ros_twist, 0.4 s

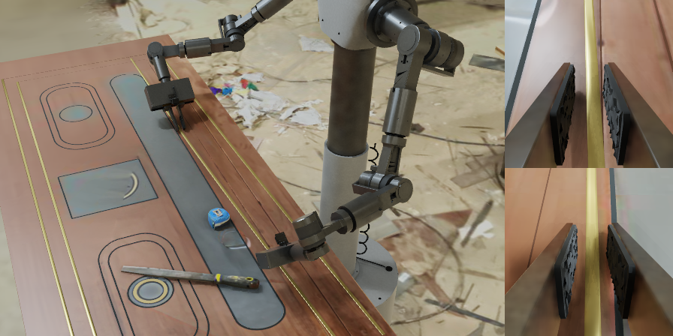R 532 -281 16, -2 77 -64, 100 3 0, 18. L 497 470 16, 2 -77 -64, -100 -3 0, 17. Base. Camera 1130 1841 1370, -31 -76 -57, -92 38 0

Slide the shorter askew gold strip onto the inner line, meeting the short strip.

right_twist: {linear: {x: -0.051, y: 0.004, z: 0.000}, angular: {x: 0.00, y: 0.00, z: -0.05}}
right_gripper: {position: 0.018}
left_twist: {linear: {x: 0.000, y: -0.001, z: 0.000}, angular: {x: 0.00, y: -0.01, z: -0.04}}
left_gripper: {position: 0.018}
cmd_vel: {linear: {x: 0.000, y: 0.000}, angular: {z: 0.000}}
